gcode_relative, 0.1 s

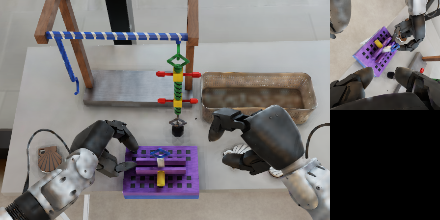R 284 -62 164, 6 70 -71, 57 56 60, 31, tips -21 79 124, -19 117 116, -53 60 56. L 319 101 42, 2 -66 -75, 100 3 0, 25, tips 2 65 127, 2 98 131, 42 40 58. Camera -3 -1 702, 55 5 -83, 6 -100 -2

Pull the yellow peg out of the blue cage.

T1 G91 G1 X-1.7 Y3.0 Z-3.9 A-2.9 B-2.7 C0.9 S28.9
T2 G91 G1 X0.3 Y-0.4 Z0.1 A0.0 B0.0 C0.0 S32.2
